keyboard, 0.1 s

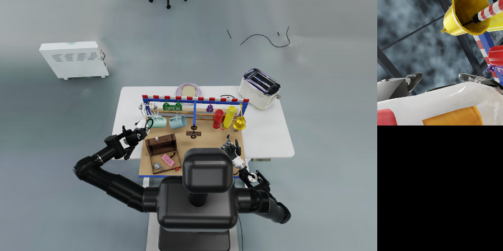R 254 1060 543, 7 -83 55, -51 45 74, 54, tips -45 109 189, -51 188 198, -51 123 149, -71 125 142, -93 128 136. L -299 1089 570, -50 86 -12, 38 34 86, 59, tips -1 125 173, 2 204 183, 17 140 131, 32 150 122, 53 158 115. Camera 1299, 0 86 51, 100 0 0

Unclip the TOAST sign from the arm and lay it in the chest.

R> a10 f3 w1 k2 q3 l2 z7 L> r1 z5
